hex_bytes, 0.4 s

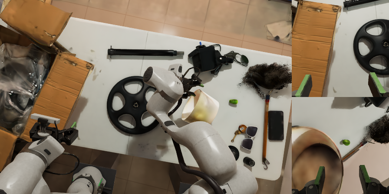R 267 1042 84, 76 64 -14, 53 -48 70, 60. L -315 781 -59, 7 87 50, 98 3 -19, 91. Camera 1194, 0 100 4, 100 0 0

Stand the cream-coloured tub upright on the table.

7C58018B2800800800570800800800800800800000
